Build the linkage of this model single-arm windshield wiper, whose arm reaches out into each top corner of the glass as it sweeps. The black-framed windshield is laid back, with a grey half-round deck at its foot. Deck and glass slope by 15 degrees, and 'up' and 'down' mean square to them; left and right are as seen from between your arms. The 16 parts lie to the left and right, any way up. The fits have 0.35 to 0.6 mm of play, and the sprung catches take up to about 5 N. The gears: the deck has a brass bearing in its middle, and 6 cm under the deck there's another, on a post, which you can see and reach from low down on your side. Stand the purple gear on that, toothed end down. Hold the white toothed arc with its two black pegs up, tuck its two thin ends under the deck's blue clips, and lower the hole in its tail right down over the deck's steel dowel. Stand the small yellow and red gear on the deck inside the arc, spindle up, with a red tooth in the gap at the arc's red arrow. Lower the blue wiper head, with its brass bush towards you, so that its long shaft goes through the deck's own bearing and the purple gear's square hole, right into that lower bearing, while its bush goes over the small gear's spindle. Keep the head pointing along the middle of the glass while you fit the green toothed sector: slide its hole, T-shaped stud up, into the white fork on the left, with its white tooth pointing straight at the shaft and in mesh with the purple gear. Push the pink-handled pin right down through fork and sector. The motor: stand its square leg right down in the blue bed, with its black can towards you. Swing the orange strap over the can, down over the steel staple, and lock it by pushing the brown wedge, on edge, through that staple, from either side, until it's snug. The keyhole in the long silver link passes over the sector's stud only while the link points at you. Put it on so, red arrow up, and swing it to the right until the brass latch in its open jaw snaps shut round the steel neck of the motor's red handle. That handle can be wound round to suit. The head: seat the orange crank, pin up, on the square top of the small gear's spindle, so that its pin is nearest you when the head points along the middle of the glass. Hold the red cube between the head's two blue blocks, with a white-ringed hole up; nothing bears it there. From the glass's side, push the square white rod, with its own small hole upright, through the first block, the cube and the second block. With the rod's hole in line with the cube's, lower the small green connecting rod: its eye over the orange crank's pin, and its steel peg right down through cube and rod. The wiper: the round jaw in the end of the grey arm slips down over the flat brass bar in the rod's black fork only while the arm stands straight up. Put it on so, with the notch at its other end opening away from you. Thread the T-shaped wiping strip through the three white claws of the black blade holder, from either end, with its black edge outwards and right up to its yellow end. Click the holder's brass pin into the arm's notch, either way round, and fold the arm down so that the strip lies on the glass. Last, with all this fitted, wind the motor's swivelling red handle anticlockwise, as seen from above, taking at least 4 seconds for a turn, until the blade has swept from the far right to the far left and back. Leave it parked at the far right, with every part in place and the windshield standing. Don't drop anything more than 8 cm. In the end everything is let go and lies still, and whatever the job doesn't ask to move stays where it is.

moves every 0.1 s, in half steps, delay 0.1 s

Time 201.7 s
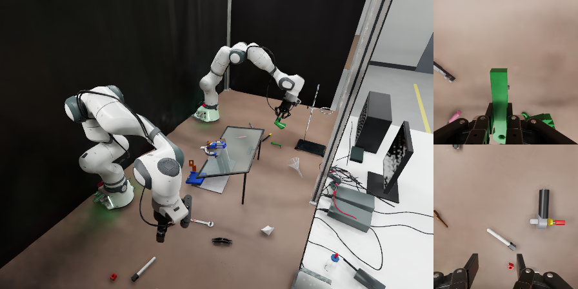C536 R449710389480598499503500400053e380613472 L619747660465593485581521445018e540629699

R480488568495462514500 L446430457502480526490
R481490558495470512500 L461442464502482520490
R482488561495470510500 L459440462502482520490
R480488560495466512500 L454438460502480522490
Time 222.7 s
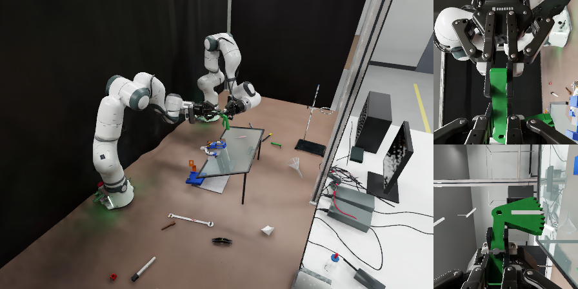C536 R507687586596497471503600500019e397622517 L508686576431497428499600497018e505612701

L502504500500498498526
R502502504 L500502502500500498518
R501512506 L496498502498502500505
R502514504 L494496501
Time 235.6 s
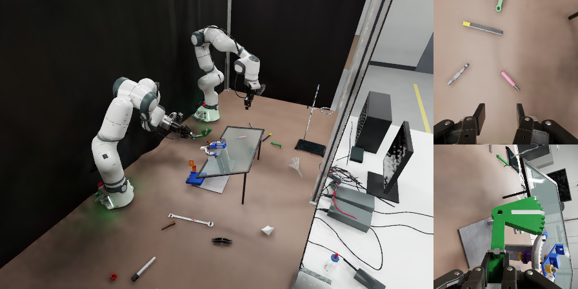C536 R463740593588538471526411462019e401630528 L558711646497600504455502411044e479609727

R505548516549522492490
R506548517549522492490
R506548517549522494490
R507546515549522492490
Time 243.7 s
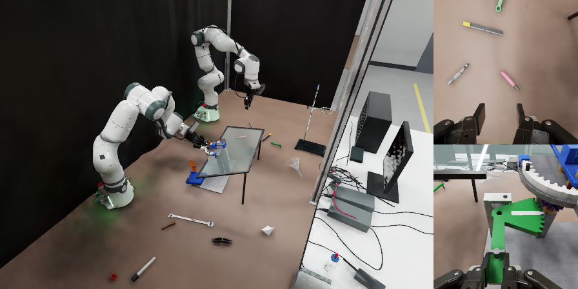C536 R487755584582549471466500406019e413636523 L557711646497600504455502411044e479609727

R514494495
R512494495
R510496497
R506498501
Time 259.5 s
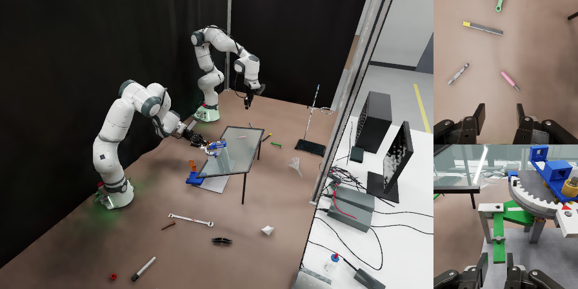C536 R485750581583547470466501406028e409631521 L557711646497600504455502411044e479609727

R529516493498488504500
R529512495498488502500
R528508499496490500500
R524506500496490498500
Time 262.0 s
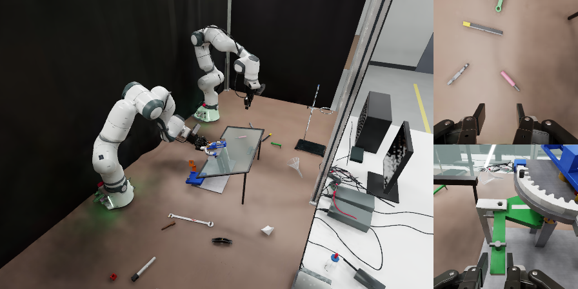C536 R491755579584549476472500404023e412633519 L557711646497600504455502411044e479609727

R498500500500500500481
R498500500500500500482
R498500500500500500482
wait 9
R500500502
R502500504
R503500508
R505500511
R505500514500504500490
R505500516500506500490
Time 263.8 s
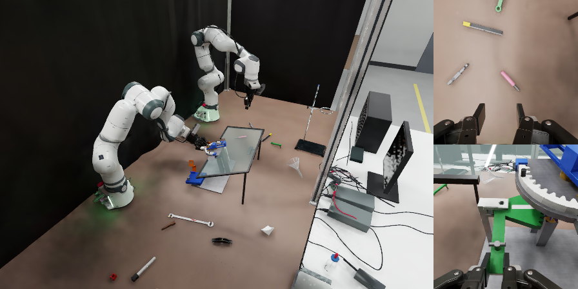C536 R491755580584549476472500404019e413633519 L557711646497600504455502411044e479609727

R503500516502510498490
R500500518502512498490
R500500518502512500490
R499500516502510500490
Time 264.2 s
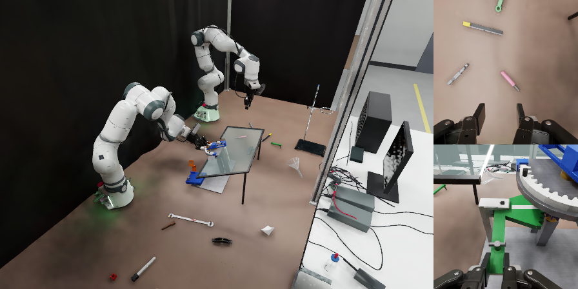C536 R491755580583549474470500405019e413635520 L557711646497600504455502411044e479609727

R499500514502506500490
R497502512
R497502512
R497502512
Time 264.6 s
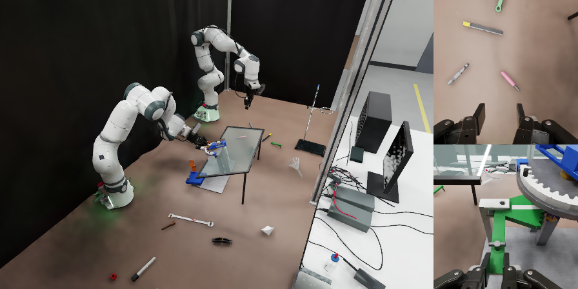C536 R492755581583548473468501405019e414635521 L557711646497600504455502411044e479609727

R497502512
R497502510
R497502506
R501500494
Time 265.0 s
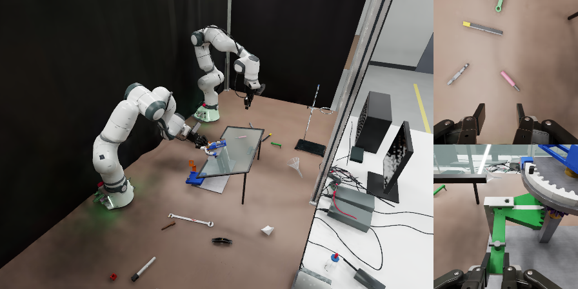C536 R491755583583549472468501405019e414636522 L557711646497600504455502411044e479609727

R505498492
R505498490
R505498492
R503498490
R499498488
R499498490
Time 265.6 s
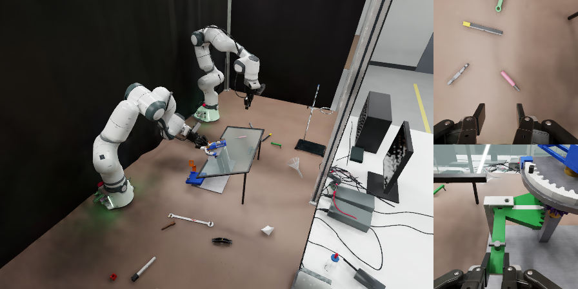C536 R491755583583549472467501406019e414636522 L557711646497600504455502411044e479609727

R499498490
R499498490
R499498490
R497498490
R497498490
R497498490
R497498492
R497498488
R495498486
R495498486
R494498483
R495498486
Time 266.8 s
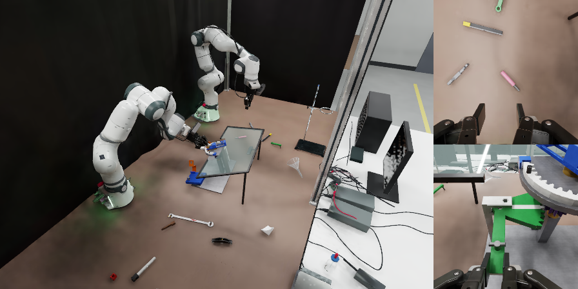C536 R491755582583549472468501405019e414636522 L557711646497600504455502411044e479609727

R495498488
R495498489
R497498492
R497498492
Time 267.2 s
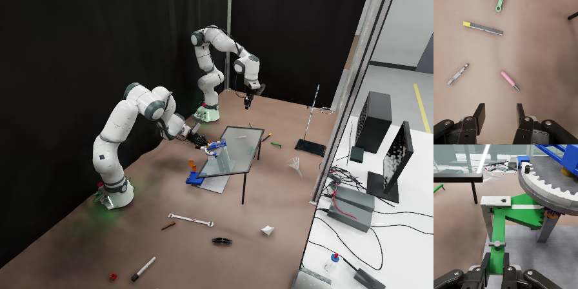C536 R491755582583549472468501405019e413635521 L557711646497600504455502411044e479609727

R497498492
R497498492
R497498494
hold
hold
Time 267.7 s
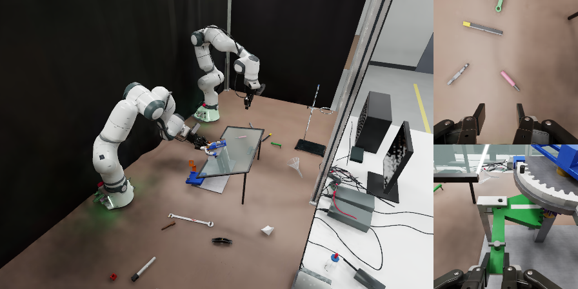C536 R490755580582549472467501406019e413635521 L557711646497600504455502411044e479609727

R502498504
R502498504
R502498504
R504498504
R506498503
R506498503
R508496501
R510496501
R512496499500502500490
R512496499
R514496497
R514496497
R514496499
R514496499
R512496499
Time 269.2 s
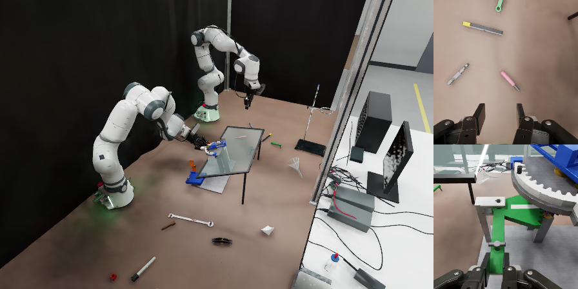C536 R490755580582549472467501406019e413635521 L557711646497600504455502411044e479609727

R512496499
R512496499
R508498501
hold
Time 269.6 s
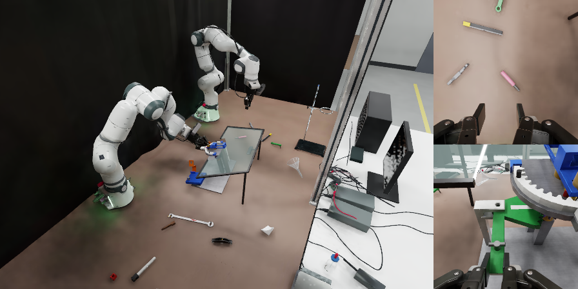C536 R492754579582549471465502406019e413635520 L557711646497600504455502411044e479609727

R496504504
R493506505
R493506505
R493506505
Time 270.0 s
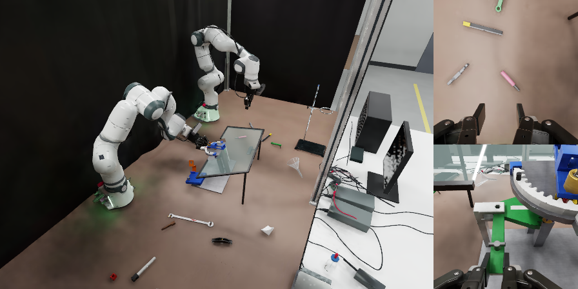C536 R493754579582549471465502406019e413635520 L557711646497600504455502411044e479609727

R493506505
R493506505
R493504505
R493506505
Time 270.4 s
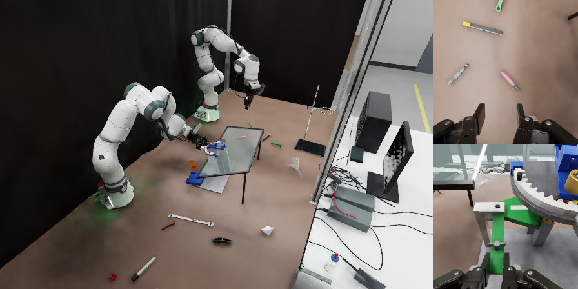C536 R492754579582549471466501406019e413635520 L557711646497600504455502411044e479609727

R493506505
R496504504
R498504502
hold
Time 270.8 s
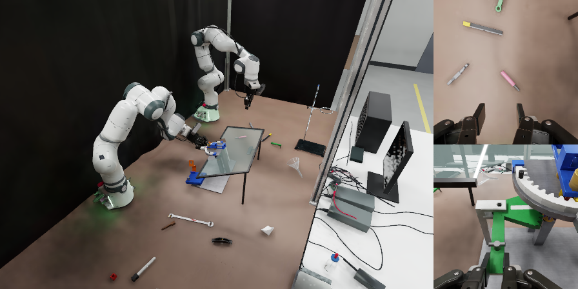C536 R492754580582549471466501406019e413635521 L557711646497600504455502411044e479609727

hold
hold
hold
hold
hold
R500502498
R500502496
hold
hold
hold
hold
hold
hold
hold
hold
hold
R498500496
R498500496
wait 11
R500498498500500500526
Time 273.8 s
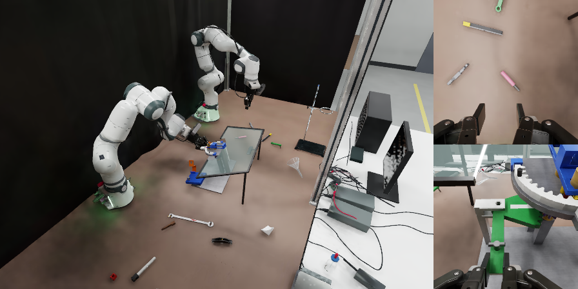C536 R491755579582549471466501406019e413635521 L557711646497600504455502411044e479609727

R500498498500500500526
R500498498500500500526
R500496500500500500518
R505490511500498498506
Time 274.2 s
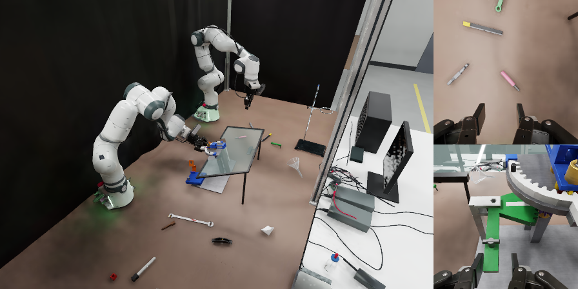C536 R491756578582549470465501406042e413635520 L557711646497600504455502411044e479609727

R507486515
R507486515
R507488515
R505490514
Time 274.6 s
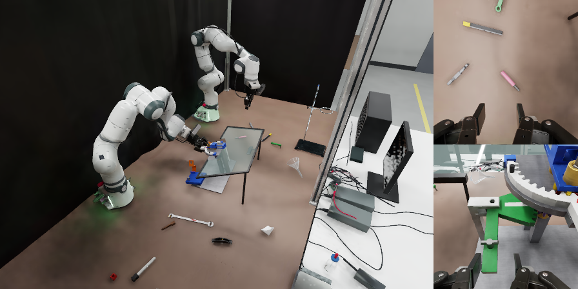C536 R491756578582549470465501406045e413635520 L557711646497600504455502411044e479609727

R503494510
R501498508
hold
R489494505
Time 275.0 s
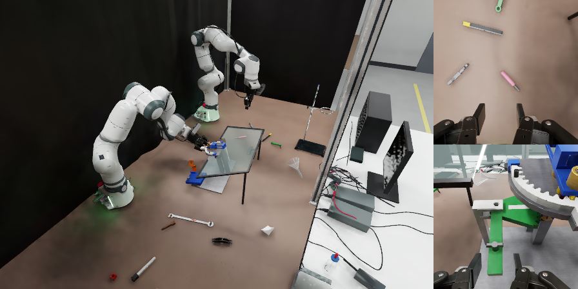C536 R491755579582549471465502406045e413634520 L557711646497600504455502411044e479609727

R479488508
R479488506
R476484504
R474482496
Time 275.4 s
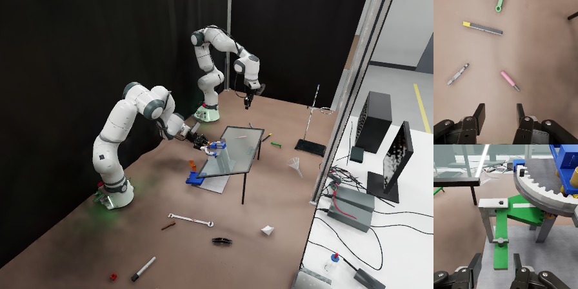C536 R490754582583549473467503406045e412634521 L557711646497600504455502411044e479609727

R471484491
R469484487496506502500
R469484485496506502500
R471484485496506502500
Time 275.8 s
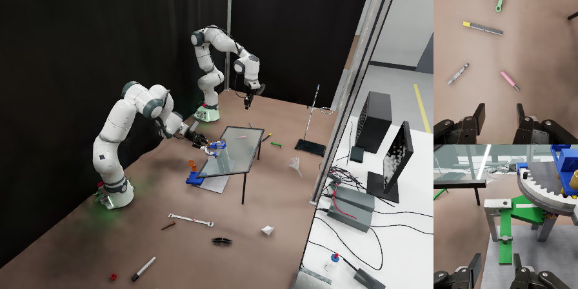C536 R487752584583549473468503405045e411633521 L557711646497600504455502411044e479609727

R471486485
R473488483
R478490482
R482494480
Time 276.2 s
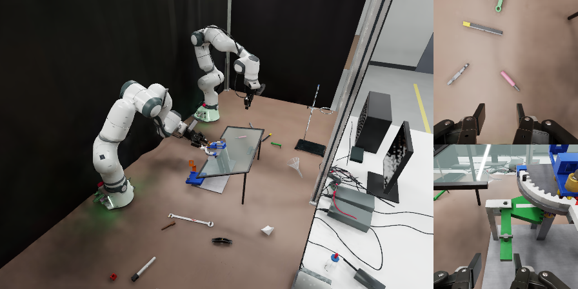C536 R485751585583549473468503405045e410632521 L557711646497600504455502411044e479609727

R486494479
R486496479
R488496479
R488496479
R490496483
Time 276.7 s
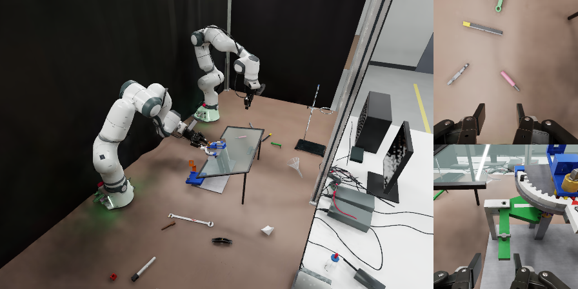C536 R484750584583549472467503406045e409632521 L557711646497600504455502411044e479609727

R491496489
R494496495
hold
hold
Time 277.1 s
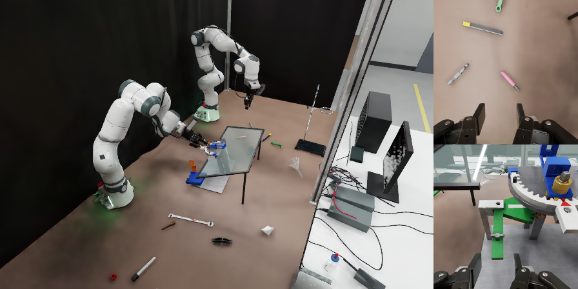C536 R483750582582549470465501406045e408631521 L557711646497600504455502411044e479609727

hold
hold
hold
R501474494502500502500 L494520497498490496518
R499444488503500506500 L490540495499480492518
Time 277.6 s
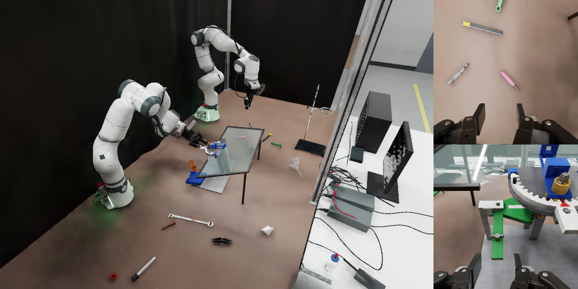C536 R483749582582549470465501406045e408630520 L557711646497600504455502411044e479609727

R500418482505500509500 L485558493499470490518
R499426484505498507500 L484548495499474492505
R500420476505498507500 L482548494499472490500
R497422470505498509500 L484550495499468488500
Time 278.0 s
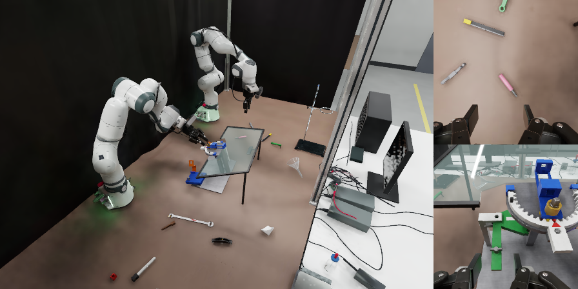C536 R483740581580552470464501407045e402625517 L556718645501600502463503407062e478609726

R497418468507498511500 L482556494499464486500
R500434474505498507500 L486544497501472490500
R505434464507498511500 L486546499501472488500
R508438455510498517500 L490550499499470488500
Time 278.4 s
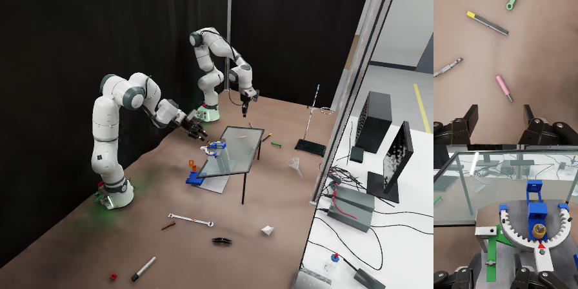C536 R483729577578556471464502407045e392618511 L553726644506600501477503403062e477609725

R513432445512498523500 L488560499499466486500
R514440453511498515500 L490548501501474488500
R517442443511498515500 L490552503503474488500
R516452435512500517500 L492556503503472486500
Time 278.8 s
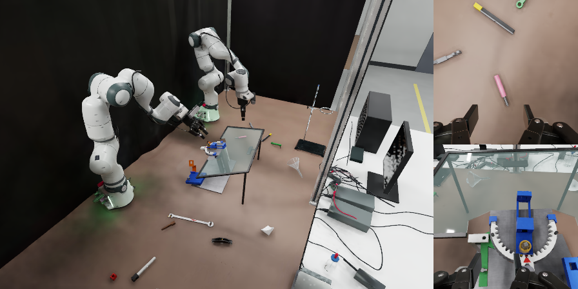C536 R484720571571565474463502407045e381613505 L550733645511599501491502400062e475609724

R521452424514500523500 L490566503503468484500
R522458438511500515500 L492556501503476488500
R522460432511500513500 L490562501503476490500
R519468427511500515500 L492568501501474490500
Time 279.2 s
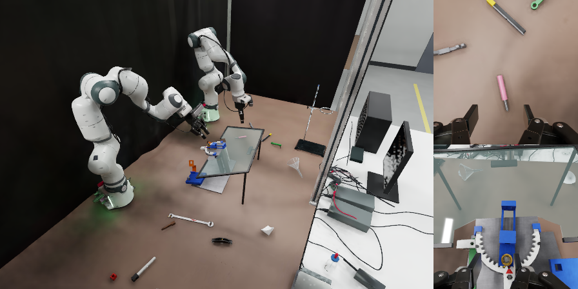C536 R486714561562574477462503407045e371610502 L548740646518598502505502400062e475609721

R520472415512500521500 L490576503501470488500
R520474432509498515500 L490564499501476492500
R521476428509498513500 L492566495501482494500
R517482425511500513500 L499566494498484496500
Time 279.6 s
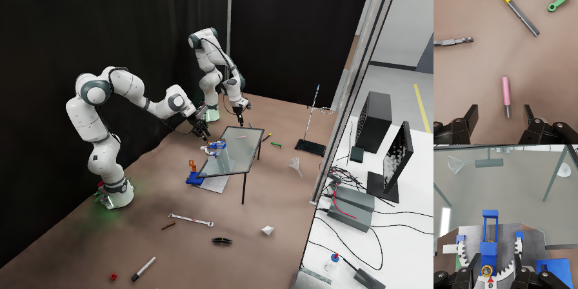C536 R488711550554582480461503408045e365610500 L547748649523597505517501402062e477609716

R516484413512500517500 L501574494498484496500
R515486429509500511500 L497564490498488500500
R513486427509500511500 L497564486498492504500
R509490426509500513500 L500562482497496506500
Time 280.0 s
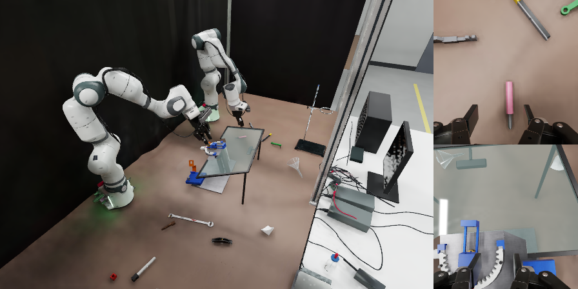C536 R490709539546587484460504408045e362609497 L548756651528596507524501403062e483609710

R508492416510500517500 L506564478497498506500
R506492432507500513500 L503550472495498508500
R503494428505500512500 L497536466495496510500
R499498426507500515500 L495522465495498508500
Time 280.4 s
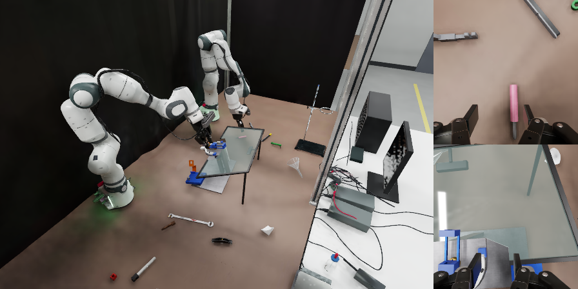C536 R491708527539591488459505409045e360609495 L550763653527596508524502403062e494609706

R496498413506500519500 L497512468
R498496430505500514500 L499506472
R499496426505500512500 L500506476
R499496426507500515500 L498506480
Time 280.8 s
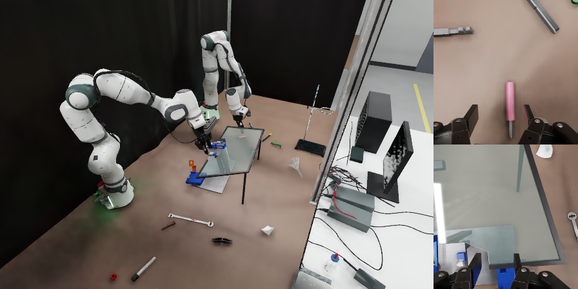C536 R490708516532594491459505409045e360609493 L549765651526596507524501403062e498610705

R498498413506500517500 L497508486
R502496430505500512500 L497508494
R503494426505502512500 L498504498
R501496422505502514500 L502502502
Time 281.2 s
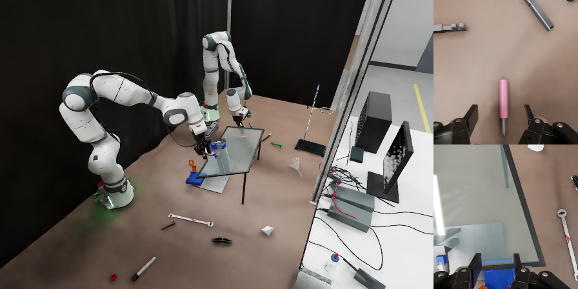C536 R489708505525597494458505409045e359609491 L549766648525597506525500403062e501610705

R498496407506502517500 L504498504
R503494422505502512500 L504496504
R504496418505502512500 L504496504
R502498414505500514500 L504496504
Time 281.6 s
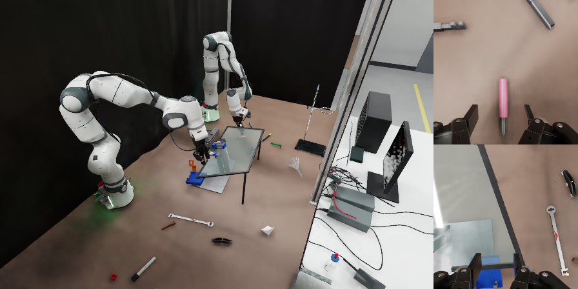C536 R487708494519598497457506410045e360609489 L549766648524597507525500403062e502610705

R499502403505500516500 L504496504
R505502420503502512500 L504496504
R506504416505502512500 L504496504
R504508414505502514500 L504496504
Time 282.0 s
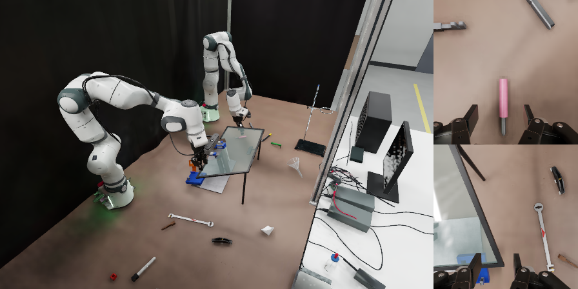C536 R484708483513599500457506410045e360609488 L549766648524597507525501403062e502610705

R501510402505502516500 L504496504
R508510416503502512500 L502496504
R508510414503502512500 L502496504
R504510410503502512500 L502496502
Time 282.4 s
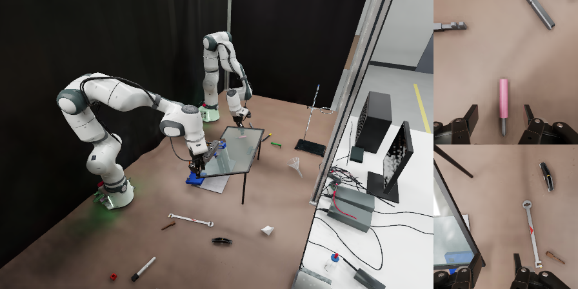C536 R482708472507600503457506410045e361609486 L549766648524597507525501403062e502610705

R497510399503502514500 L502496502
R502508416503502512500 L502496502
R500508412501502510500 L502496502
R498510407501502508500 L500498504
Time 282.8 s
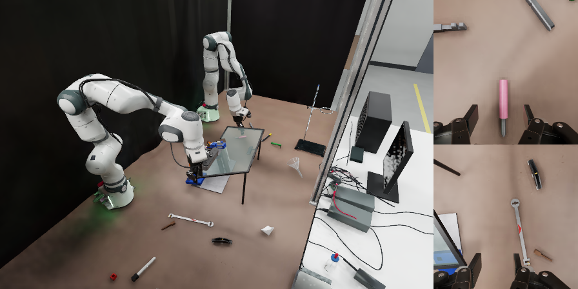C536 R479709462503600505457506410045e364609485 L549766648525597507525500403062e502610705

R494510395501502508500
R496510411499504508500 L496500504
R494508409499504508500 L496502502
R493508407497502506500
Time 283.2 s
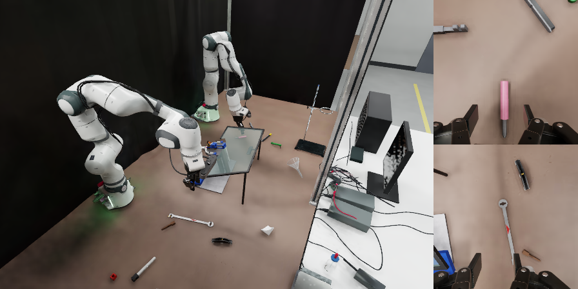C536 R476709451501600506456506410045e365609484 L549765649525597507525500403062e501610705

R488510394
R492510409
R489510405497502506500
R485508400497502506500
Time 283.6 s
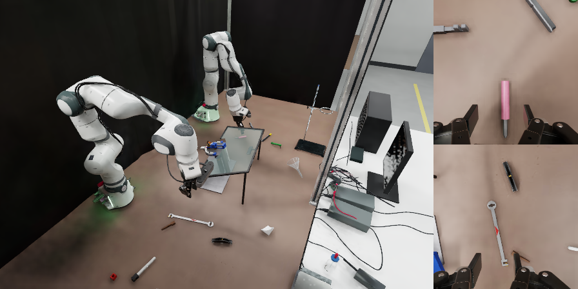C536 R473709440501600507456507410045e366609483 L549766649525597507525501403062e501610705

R482510390497502506500
R487508406497502506500
R485510404495502506500
R483510402495502506500
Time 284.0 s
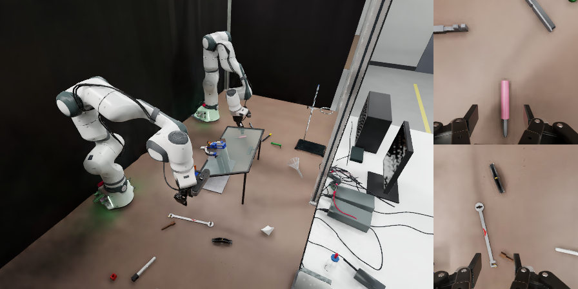C536 R469710429501600507456507411045e367609481 L549765649525597507525501403062e501610705

R478510392495500506500
R483508406497502506500
R481508400497502506500
R479508398497502508500
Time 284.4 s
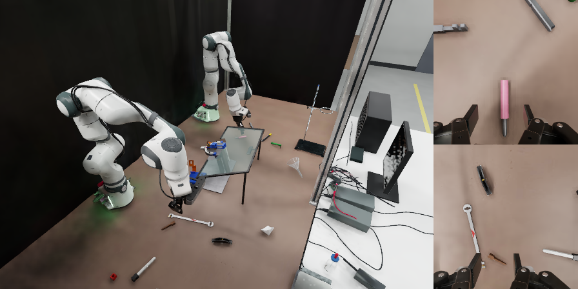C536 R466710419501600507456507410045e368610480 L549765649525597507525500403062e501610705

R474510389497502506500
R480510408497502506500
R479510406497502506500
R477510401497502506500
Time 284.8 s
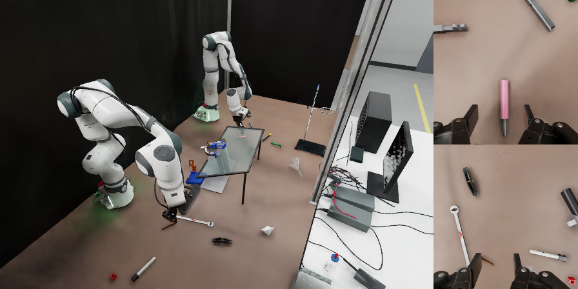C536 R461710408501600507456506410045e371610478 L549765649525597507525500403062e501610705

R472508391497502506500
R478508408499502508500
R475508403499502508500
R473510399497502508500
